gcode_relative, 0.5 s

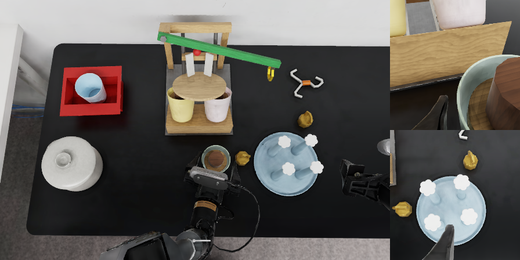R 227 -322 327, 54 -7 -84, -13 -99 0, 86. L 296 -69 63, 87 -26 -42, -28 -96 1, 91. Camera 149 -6 859, 28 -1 -96, -2 -100 0

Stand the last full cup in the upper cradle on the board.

T1 G91 G1 X2.5 Y1.2 Z-1.5 A0.1 B-0.2 C0.2 S84.4
T2 G91 G1 X-0.4 Y0.0 Z0.3 A0.0 B0.0 C0.0 S88.8
